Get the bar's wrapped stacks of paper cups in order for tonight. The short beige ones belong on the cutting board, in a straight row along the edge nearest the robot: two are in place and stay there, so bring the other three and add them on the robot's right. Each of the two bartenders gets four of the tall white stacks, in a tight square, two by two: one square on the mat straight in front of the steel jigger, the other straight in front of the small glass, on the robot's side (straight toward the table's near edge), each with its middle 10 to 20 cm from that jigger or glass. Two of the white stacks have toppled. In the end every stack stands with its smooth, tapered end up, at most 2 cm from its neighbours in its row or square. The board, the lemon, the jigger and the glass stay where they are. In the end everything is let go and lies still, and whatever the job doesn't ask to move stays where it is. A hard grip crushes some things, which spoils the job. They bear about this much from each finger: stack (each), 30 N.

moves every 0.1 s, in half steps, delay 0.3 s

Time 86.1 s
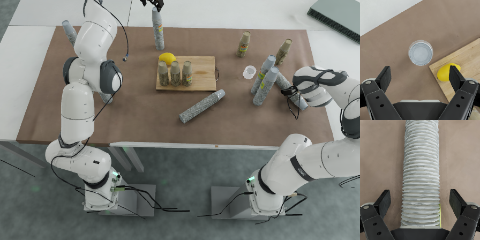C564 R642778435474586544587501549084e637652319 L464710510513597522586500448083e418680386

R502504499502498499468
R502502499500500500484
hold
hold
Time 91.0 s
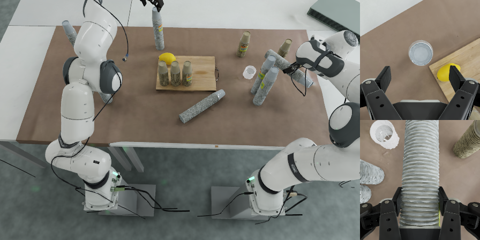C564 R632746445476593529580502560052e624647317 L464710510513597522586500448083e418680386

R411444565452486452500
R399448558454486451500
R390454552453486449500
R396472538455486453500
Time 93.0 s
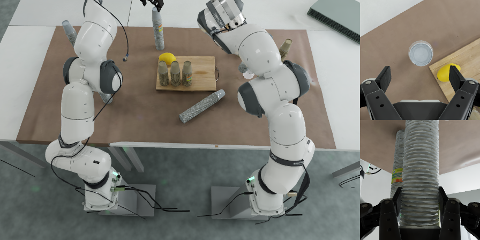C564 R586723442560568459558498582052e572663358 L464710510514597522586500448083e418680386

R508588469485492484500
R508582478487492487500
R507582481488494489500
R506580480488494489500
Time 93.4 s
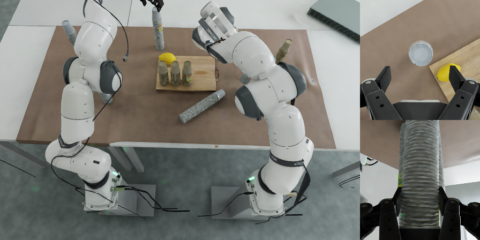C564 R586732435568559456555498583052e569663356 L464710510514597522586500448083e418680386

R505572482488494489500
R503570486489494490500
R502568489490494492500
R502570492490494492500
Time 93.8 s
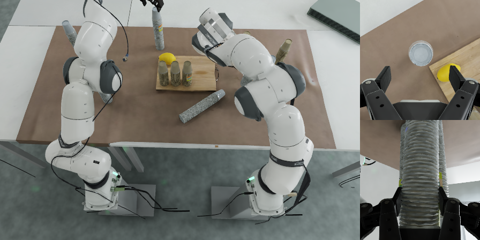C564 R587736433570556456555498584052e569663356 L464710510514597522586500448083e418680386

R505570492490496492500
R503570491488496493500
R503566491488496493500
R502562492488496493500
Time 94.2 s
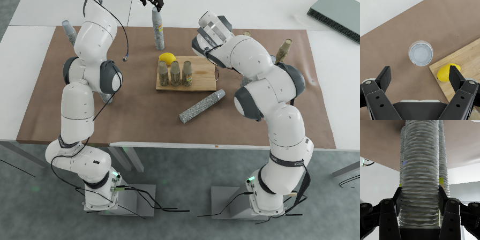C564 R587739433570556456554498584052e569663356 L464710510514597522586500448083e418680386

R502560492488496493500
R503558493490496492500
R503556493490496492500
R503556493490498492500
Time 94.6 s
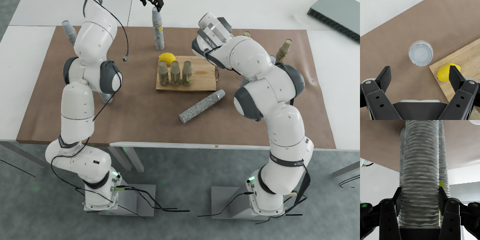C564 R587740433571556456554498584052e568663356 L464710510514597522586500448083e418680386

R503550493490498492500
R505536497492498495500
R503518501
hold
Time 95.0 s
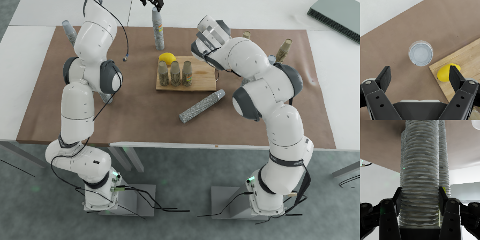C564 R587744432572554456553499585052e567664357 L464710510514597522586500448083e418680386

R501492502
R498492501
R498492501
R496492500
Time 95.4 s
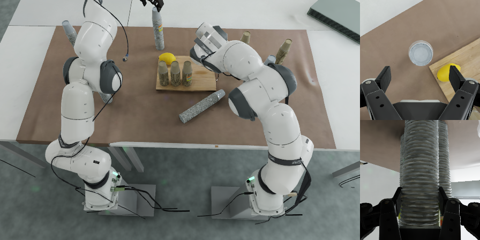C564 R587748432574550455552500585052e565667359 L464710510514597522586500448083e418680386

R494492499
R495494496
R498496497
R500500496
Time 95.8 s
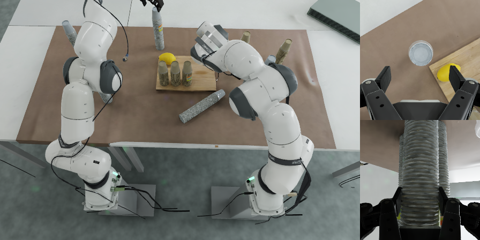C564 R588748432574551455552499585052e565667359 L464710510514597522586500448083e418680386

R500502496
R500502496
R501502494
R501502494499502498512
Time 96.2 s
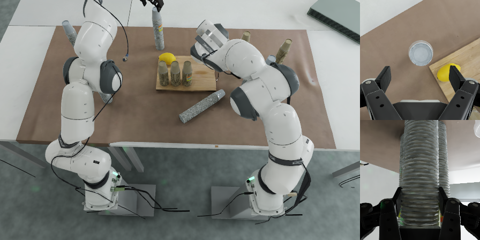C564 R587747432573552456552500586052e566666358 L464710510514597522586500448083e418680386

R501502494499502498512
R486486504499502498512
R469472515
R453456542502504503500
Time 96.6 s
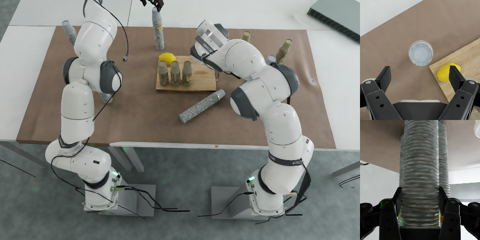C564 R587747432573552456552500586057e566666358 L464710510514597522586500448083e418680386

R442444566505506508500
R458456589511512517500
R480472606514516522500
R496490598513516520500
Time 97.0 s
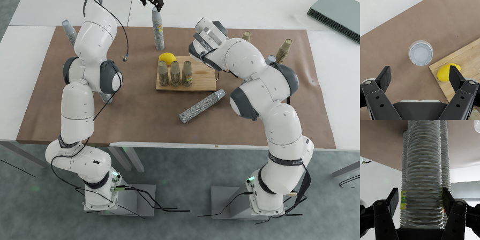C564 R584742433572552455552500585064e566667359 L464710510514597522586500448083e418680386

R517500596517518522519
R526504592521520525519
R519506578517516520519
R532504575520514523507
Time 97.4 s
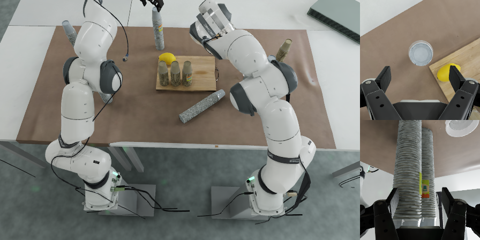C564 R582735445562564455558501581064e568670365 L464710510514597522586500448083e418680386

R541502574522514524500
R534506564520510520500
R547502558524512523500
R556498554526512526500
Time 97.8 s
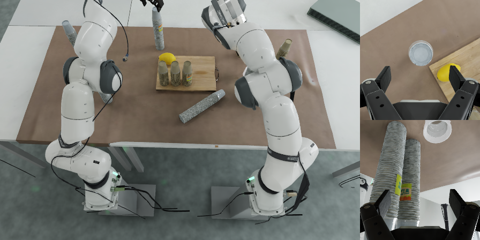C564 R588734454550575456566501576083e573672370 L464710510514597522586500448083e418680386

R549494542524510523500
R558494534525512527500
R563496528527514528500
R554502520523512525500
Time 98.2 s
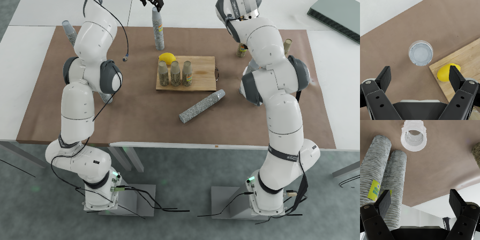C564 R597734463539584462570500571083e579671372 L464710510514597522586500448083e418680386

R561502518525512527500
R564504518528512529500
R550506515525510524500
R558508513528512525500
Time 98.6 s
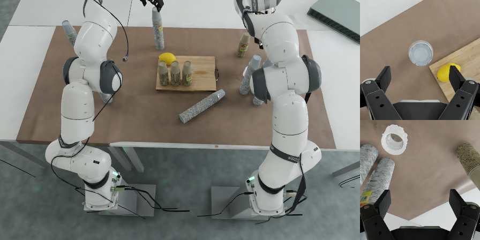C564 R608732469527592471575499567083e586666370 L464710510514597522586500448083e418680386

R560508516530514528500
R546508513525510524500
R555508512528512525500
R560510516533512526500
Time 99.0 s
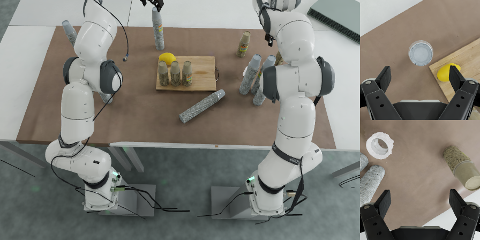C564 R619732472515597483579499562083e593662366 L464710510514597522586500448083e418680386

R544510512527510520500
R545512511527510520500
R538512511526510521500
R538512514527510520500
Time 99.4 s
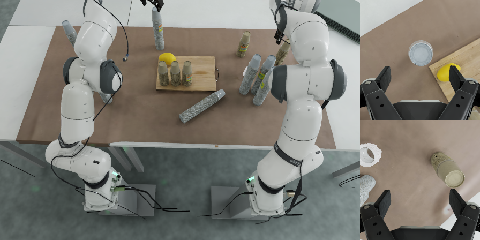C564 R629732476504600496582499557083e598658362 L464710510514597522586500448083e418680386

R530512509520508516500
R523514506518506512500
R514516507516506511500
R511518510515504509500
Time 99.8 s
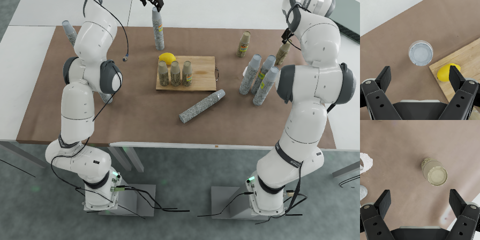C564 R637733478495600508585500552083e602656359 L464710510514597522586500448083e418680386

R510516508513504509500
R510514508513504509500
R510512508513504509500
R510512508513504509500
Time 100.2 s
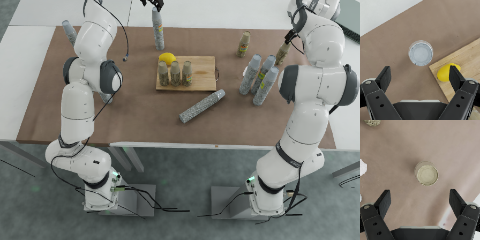C564 R640735479492599515587500550083e603655357 L464710510514597522586500448083e418680386

R509512506512502507500
R505508504509502506500
R499504503506502506500
R497502502505500504500
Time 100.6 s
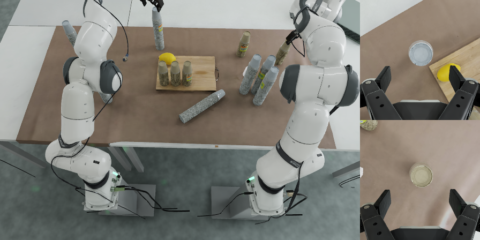C564 R642737480489598519588500548083e604655357 L464710510514597522586500448083e418680386

R495500503505500504500
R495500503505500504500
R495500503505500504500
R496502500
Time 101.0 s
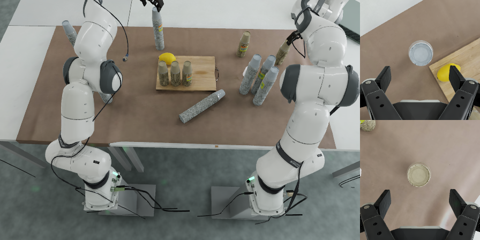C564 R643738480489597520588500548083e604655357 L464710510514597522586500448083e418680386

hold
hold
hold
hold
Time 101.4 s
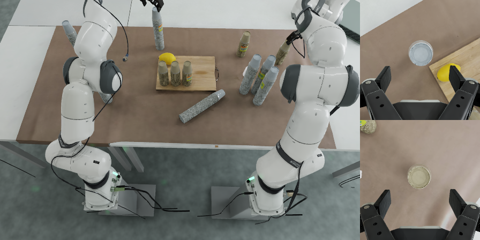C564 R643738481488597522588501548083e604655357 L464710510514597522586500448083e418680386

hold
hold
hold
hold
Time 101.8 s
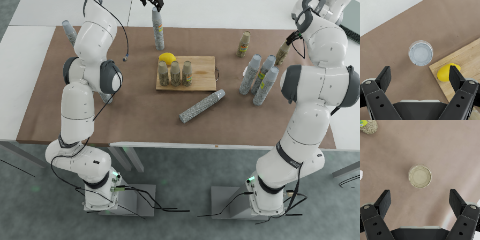C564 R643738480487597522588501548083e605655357 L464710510514597522586500448083e418680386

R498530508 L504530507
R495558515 L509558513
R495558515 L507558515
R499572520 L509572518
R502580525 L510578520
R504580528 L510574520
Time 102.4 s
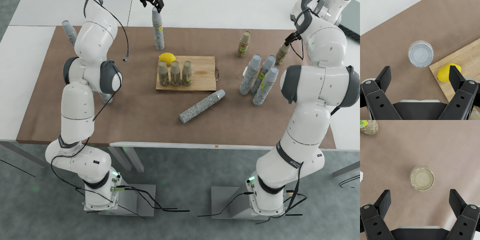C564 R641741481486596523588501548083e604655357 L464713510513597522586500448083e418680386

R506576527 L509568518
R507560526 L506552513
R510544522 L505536511
R509530518 L503522508
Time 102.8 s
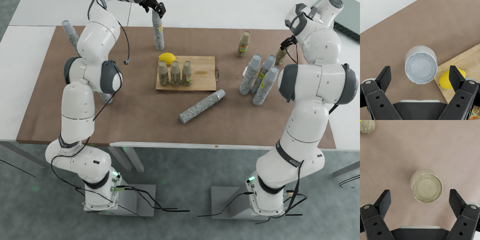C564 R639750482486596523588502548083e604657360 L466724512513597521585500448083e418681386

R509520518 L502514506
R510514515 L502510506
R510514515 L502510506
R510514515 L503510505
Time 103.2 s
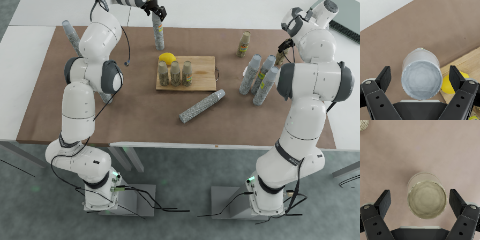C564 R639756483486596523588501548083e603659363 L466729513513597521585500448083e418682387

R510514515 L503510505
R509512513500500496468 L502508503502500499469
R507508515500500496468 L500506500500500500469
R504502514499500498468 L499500498500500500470
R502498511499500498484 L499498498500500500486
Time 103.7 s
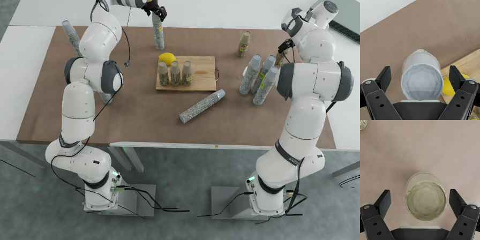C564 R640757483486596523588501548083e603659363 L467729514513597522585500448083e418682387

R500496504
hold
R500498496
R500498493
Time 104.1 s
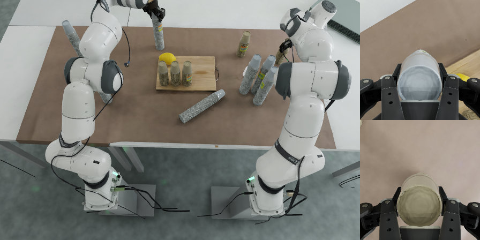C564 R640758486488597523588500548052e603660365 L467730514513597522585500448052e418682387

R500496493
R500496496
R500496496
R500498496
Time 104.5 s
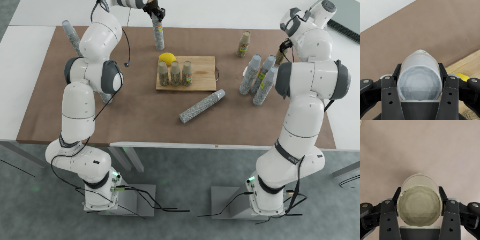C564 R640758486488597523588500548052e603661365 L467730514513597522585500448052e418682387

R501498497
R501484497 L499482498
R499470498 L499468498
R498444497 L499446498
R497424495 L499426498
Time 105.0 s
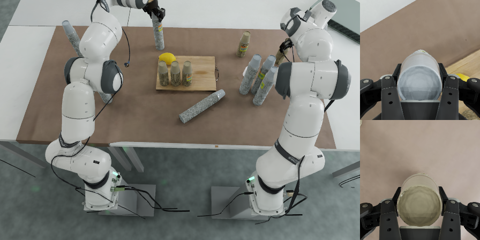C564 R640758485488597522588500548052e603661365 L467730514513597522585500448052e418681387

R497436492 L501440502
R500456488 L504464507
R500478486 L507494515
R500494486 L508514516
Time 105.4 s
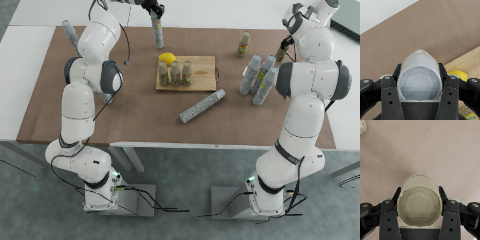C564 R640752487487596523588501548052e603660365 L466722513513597522585500448052e418681387

R500498486 L507516515
R501498487 L508512512
R498496489 L506502513
R496496491 L504488514
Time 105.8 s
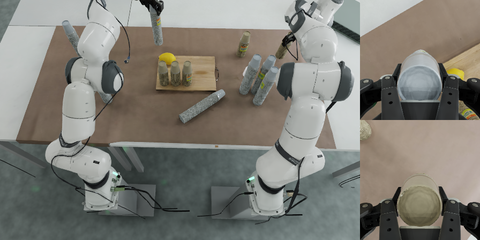C564 R640748487486596523588501548052e604659363 L466719513513597522585500448052e419683387

R493496493 L501472513506500498500
R493498493 L499464510508500497500
R493500493 L497466507506500498500
R496502493 L498480501
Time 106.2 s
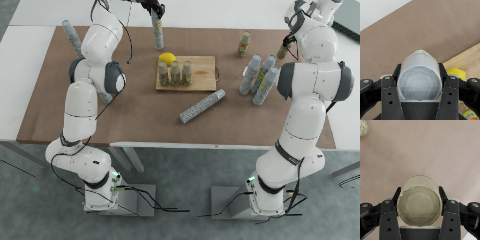C564 R641747486488597522588500548052e603659363 L467724513513597519585499448052e420686389

R498502497 L497492499
hold
L498502497
R502502503 L498502497
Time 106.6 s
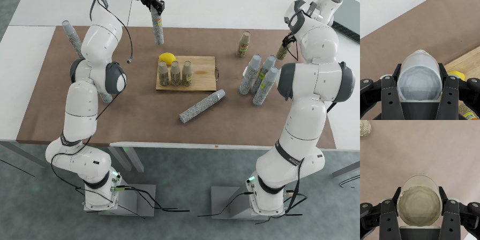C564 R640747485488597522588500548052e603658362 L467720515514597522585500448052e420687390

R503500505 L498502497
R503500505 L498502497
R502500503 L498502497
L498502497
hold
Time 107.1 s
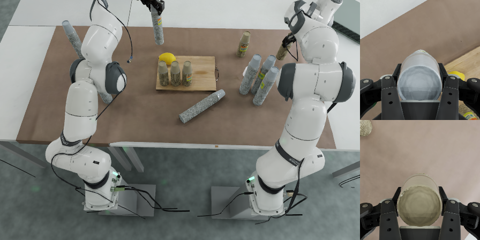C564 R640747485487597522588501548052e603658362 L467720515514596522585500448052e420687390

hold
hold
hold
hold
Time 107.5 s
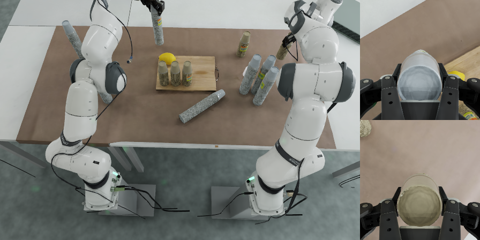C564 R640747485488597522588500548052e603658362 L467720514513597522585500448052e420687390

hold
hold
hold
hold
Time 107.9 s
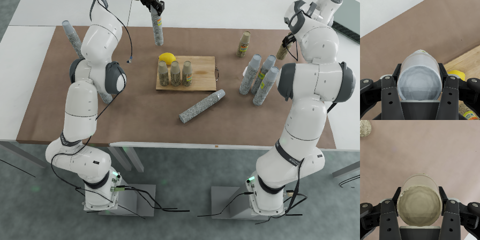C564 R640747485488597522588500548052e603658362 L466720514513597522585500448052e420687390

L502502503
L502502503
L502500503
hold
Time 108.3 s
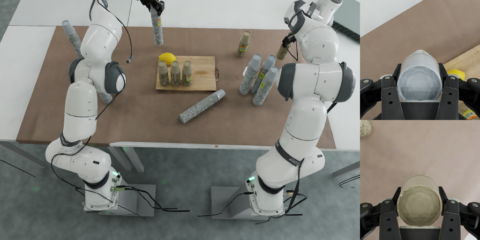C564 R640747485488597522588500548052e603658362 L466720514513597522585500448052e420686389

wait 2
R478492495500496500500 L480486487500504500500
R453482490500492500500 L457472473500508500500
R445476488501490502500 L447468463499510498500
R430468481501488502500 L435460447496512498500
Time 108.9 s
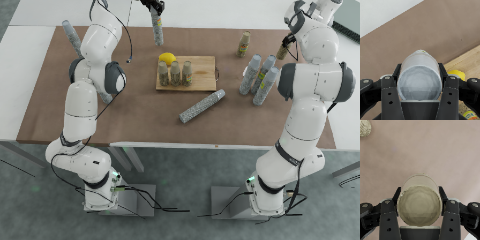C564 R640747485488597522588500548052e603658362 L466720514513597522585500447052e419685389

R425462472501488502500 L436460434495514496500
R419462467499488503500 L437460429495514496500
R438470471499492503500 L459476441496510493500
R437472469499490503500 L461478440496512493500
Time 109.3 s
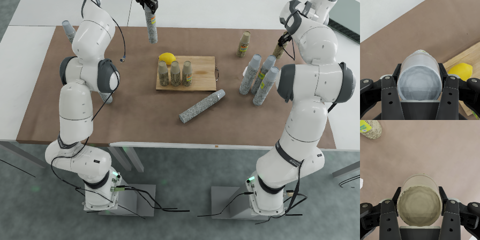C564 R633745485487597522585499553052e602657360 L458715512512596523582503444052e415677384

R436474467499488503500 L459478441496514493500
R425472465499486503500 L450474437496514493500
R441476471499490503500 L466478451497510492500
R439474468499490503500 L462476448498510494500
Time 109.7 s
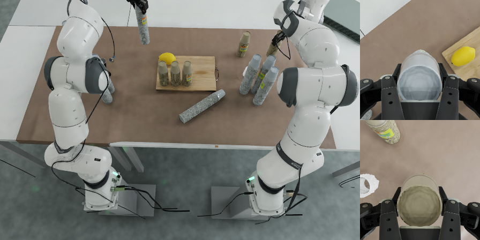C564 R623741482486597521582499558052e601654355 L448709505513597522579503439052e410667376

R437474465499488503500 L460474445498512494500
R426474462498486504500 L452470440498514494500
R441478467498490504500 L466476451499510491500
R438478464498490504500 L461474447497510492500
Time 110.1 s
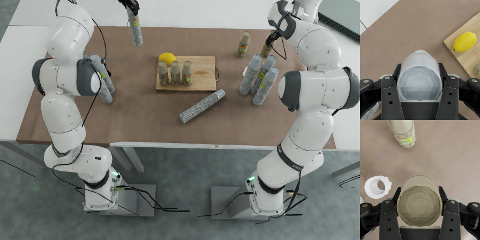C564 R613738480485597521578499563052e601652350 L439706499514597520575503434052e406661369

R436480460497488502500 L457474444497510492500
R427480457497484502500 L448472438497512492500
R445482462497488502500 L463478450497510492500
R441484460497488502500 L460476445497508495500
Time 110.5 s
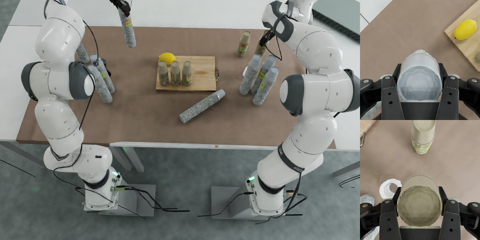C564 R604735477483597520573499568052e601650346 L431702493515597520572503431052e403656362

R439488456497488502500 L458474442497510495500
R427490454497488502500 L450472437496510493500
R443490460497492502500 L465476449497508492500
R442492461498492501500 L459476448497508492500
